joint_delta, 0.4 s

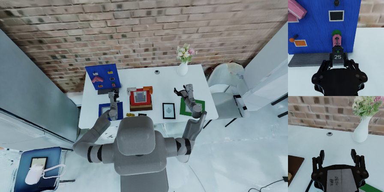R joints -5 14 32 -124 3 49 44, 465 -343 220, 94 21 -28, 22 -98 1, 70. L joints -20 38 53 -93 -47 -5 41, 570 210 62, 98 4 -18, 4 -100 -1, 25. Camera -121 -28 1220, 47 -2 -88, -7 -100 -1

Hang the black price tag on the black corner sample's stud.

L530523504457509491523475
